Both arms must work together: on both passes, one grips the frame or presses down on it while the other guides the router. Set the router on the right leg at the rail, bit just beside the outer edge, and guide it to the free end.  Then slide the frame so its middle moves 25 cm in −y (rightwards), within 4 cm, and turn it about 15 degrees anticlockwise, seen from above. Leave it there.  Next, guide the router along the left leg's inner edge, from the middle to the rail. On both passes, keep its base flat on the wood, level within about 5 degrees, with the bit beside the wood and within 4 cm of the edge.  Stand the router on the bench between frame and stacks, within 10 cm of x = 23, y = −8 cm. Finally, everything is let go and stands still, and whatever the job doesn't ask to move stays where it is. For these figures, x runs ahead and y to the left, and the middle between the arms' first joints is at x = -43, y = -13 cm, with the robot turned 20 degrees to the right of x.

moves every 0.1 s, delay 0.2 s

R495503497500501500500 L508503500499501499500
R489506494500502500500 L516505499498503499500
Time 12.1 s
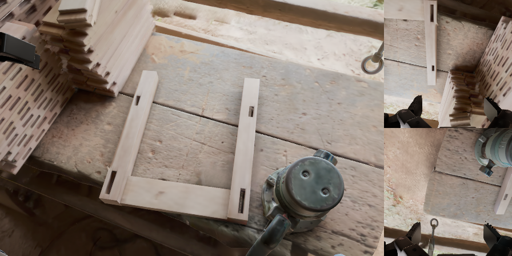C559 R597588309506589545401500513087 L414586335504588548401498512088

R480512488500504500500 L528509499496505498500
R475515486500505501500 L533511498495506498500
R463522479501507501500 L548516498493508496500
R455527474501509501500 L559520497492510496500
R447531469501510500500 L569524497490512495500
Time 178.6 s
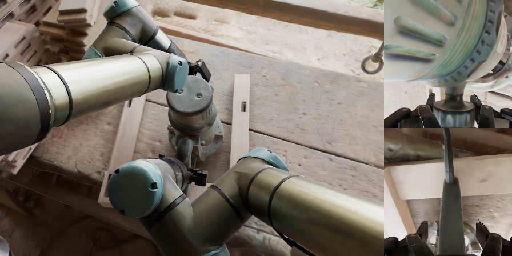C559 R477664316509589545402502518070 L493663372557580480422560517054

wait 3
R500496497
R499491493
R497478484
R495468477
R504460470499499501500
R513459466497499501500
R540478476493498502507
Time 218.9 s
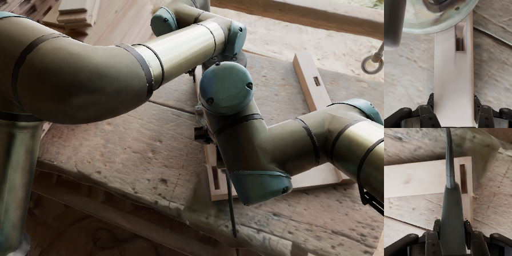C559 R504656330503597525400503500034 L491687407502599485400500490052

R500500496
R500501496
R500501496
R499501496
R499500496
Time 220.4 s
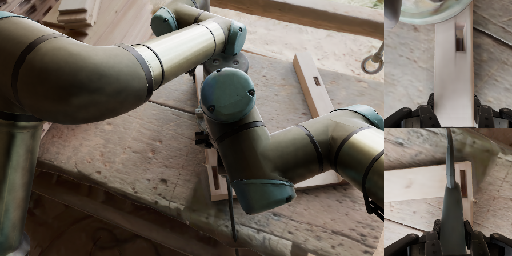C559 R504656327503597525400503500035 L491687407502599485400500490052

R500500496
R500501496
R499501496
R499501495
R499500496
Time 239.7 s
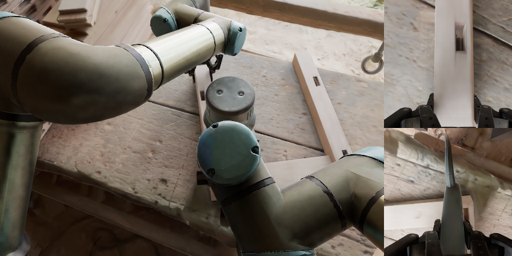C559 R506654304507597524400506501034 L490687407501599485400500490052

R500500497
R500501496
R500501497
R500501496
R500500497
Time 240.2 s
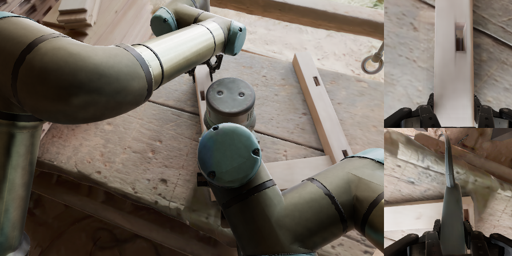C559 R506655303507597524400506501034 L490687407501599485400500490052

R500501496
R500501497
R499501496
R499500497
R500501496
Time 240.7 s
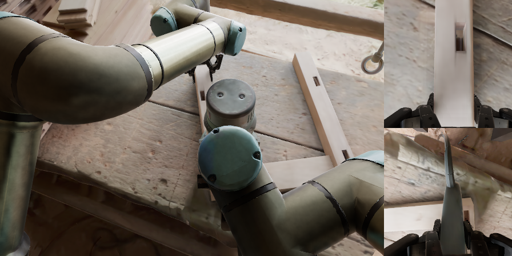C559 R506654303507597524400506501034 L491687407501599485400500490052

R500501497
R500501496
R500500497
R500501496
R500501497
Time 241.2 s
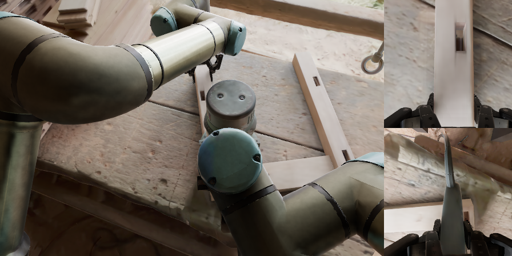C559 R506654302507597524400506501034 L491687407501599485400500490052

R500501497
R499500497
R499501496
R500501496
R500501496
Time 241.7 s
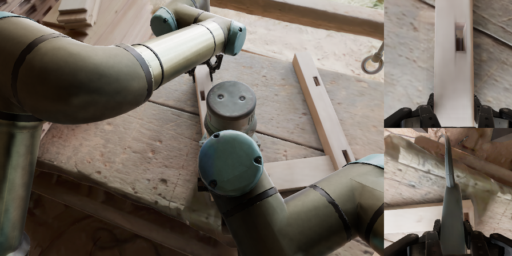C559 R506654301507597524400506501034 L491687407501599485400500490052

R500500497
R500501497
R500501497
R500501496
R500501496
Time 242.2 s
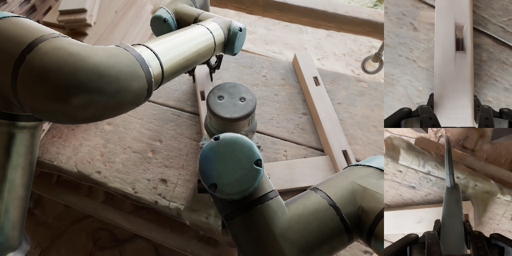C559 R507654300507597524400506501034 L491687407501599485400500490052

R500501496
R500501497
R499501497
R500501496
R500501496
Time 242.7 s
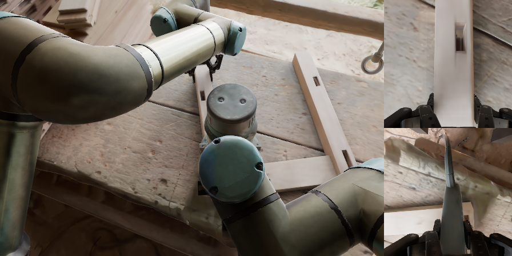C559 R507654299507597524400506501034 L491687407501599485400500490052

R500501496
R499501497
R500501496
R500500496
R500501496
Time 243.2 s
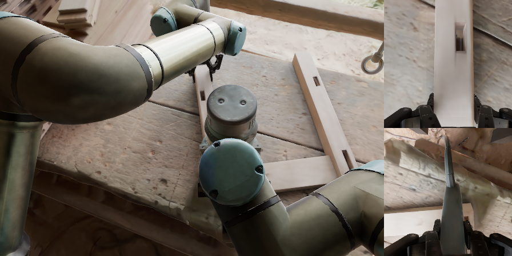C559 R507654298507597524400506501034 L491687407501599485400500490052

R499501497
R500501497
R500500497
R500501496
R500501496
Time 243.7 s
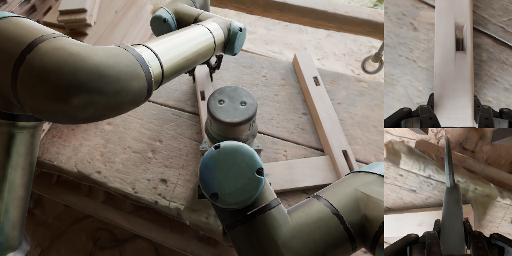C559 R507654297507597524400506501034 L491687407501599485400500490052

R500501496
R500500497
R499501497
R499501497
R500501496
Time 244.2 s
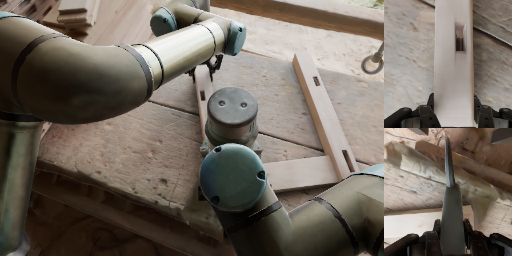C559 R507654296507597524400506501034 L491687407501599485400500490052

R500501496
R500501496
R500501497
R500501496
R500501496
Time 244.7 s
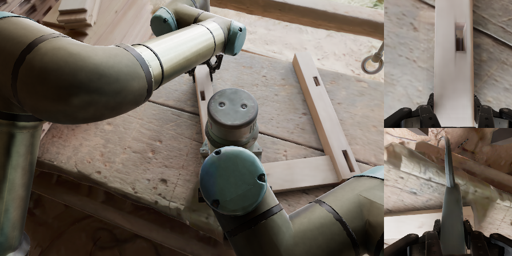C559 R507654296507597524400506501034 L491687407501599485400500490052

R500501496
R500501497
R500501497
R500501497
R500501496
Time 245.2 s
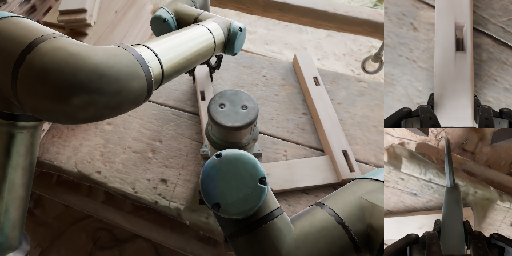C559 R507654295506597524400506501034 L491687407501599485400500490052

R500501496
R500501496
R500501496
R500501496
R500501496
R500501497
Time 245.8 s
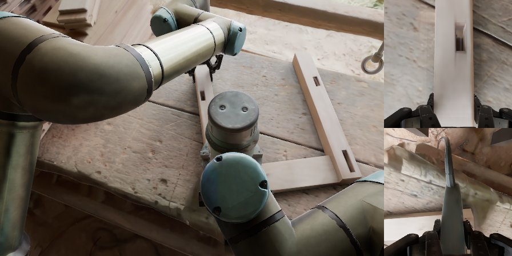C559 R507654293506597524400506501034 L491687407501599485400500490052

R500501497
R500501497
R500501496
R500501496
R500501496
R500501497
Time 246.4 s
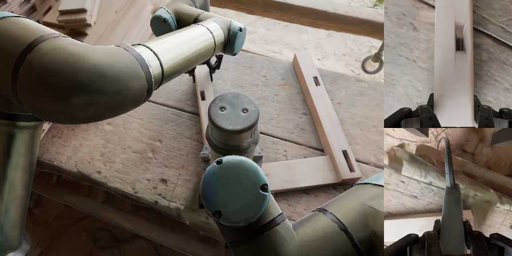C559 R507654293506597524400506501034 L491687407501599485400500490052

R500501497
R500501498
R500501498
R500501498
R500501498
R500501498
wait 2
L501500500500500500521
L501500500500500500521
L501500500500500500521
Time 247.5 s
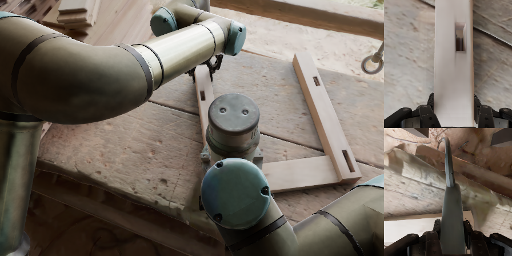C559 R507654292506597524400506501034 L491687407501599485400500490052

L500499500500500500515
hold
hold
hold
hold
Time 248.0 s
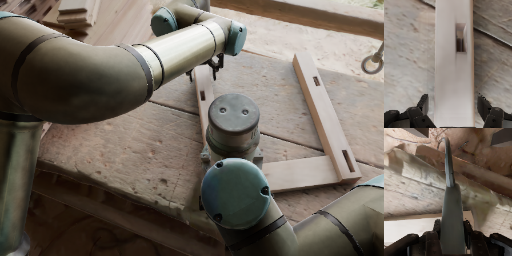C559 R507654292506597524400506501034 L491687407501599485400500490072

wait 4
L500495501
L500490502
L500475504500500500508
L499464505500500500508
L503449499499501501514
L506442490499502502507
L515447468498503504507
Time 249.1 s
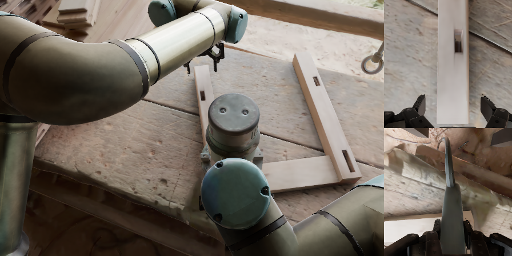C559 R507654292506597524400506501034 L491675408501599485400500490080

L521457451497503505500
L525466439495504507500
L525467439495504507500
L525469438495504507500
L525469438496504506500
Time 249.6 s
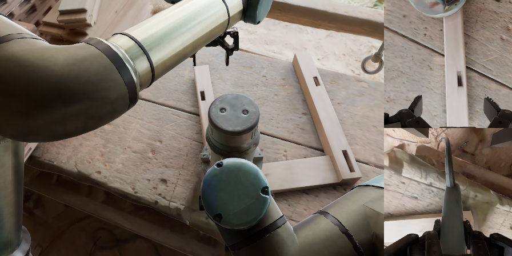C559 R507654292506597524400506501034 L500654387492597479400491496087

L524470439496504506500
L523471440496504506500
L514492451496503505500
L507512462497502504500
L499523480
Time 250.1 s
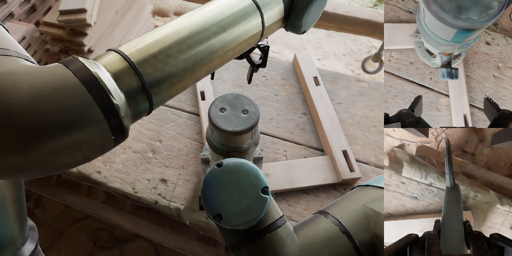C559 R507654292506597524400506501034 L510641360482595474402482503087

L499517489
L498509497
L500504498
hold
hold
